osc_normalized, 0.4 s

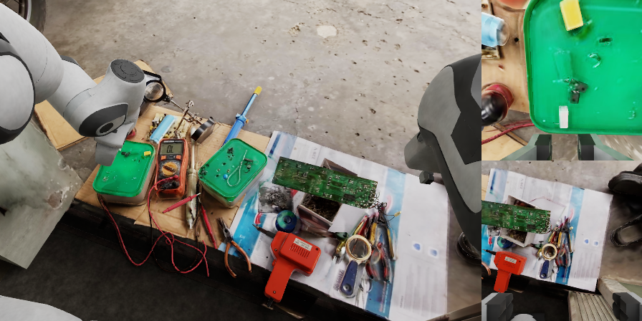R 324 -400 371, -1 2 -100, -3 -100 -2, 78. L 494 325 104, -3 40 -91, -100 -6 1, 20. Camera 6 -100 840, 54 8 -83, 15 -99 0

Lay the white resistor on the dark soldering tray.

[0.003, -0.004, 0.005, 0.000, 0.000, 0.000, -1.00, 0.007, 0.003, -0.025, 0.000, 0.000, 0.000, 0.45]
